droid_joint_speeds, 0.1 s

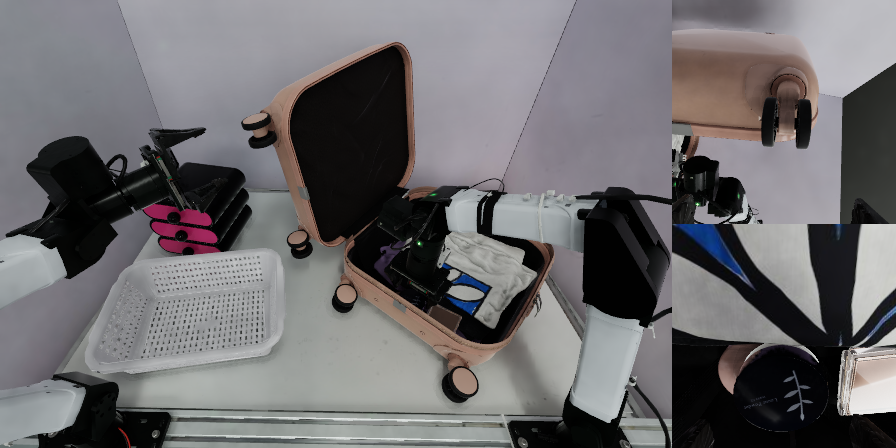R joints 44 109 85 -65 3 86, 262 -160 93, 4 -3 -100, -66 -75 -1, 75. L joints -13 59 45 20 34 -105, 314 232 389, 67 -73 10, 8 21 98, 88. Camera -174 15 670, 75 0 -66, 1 -100 2

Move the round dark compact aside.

[0.00, 0.01, -0.04, 0.05, 0.00, 0.00, 0.19, 0.00, 0.00, 0.00, 0.00, 0.00, 0.00, 0.04]
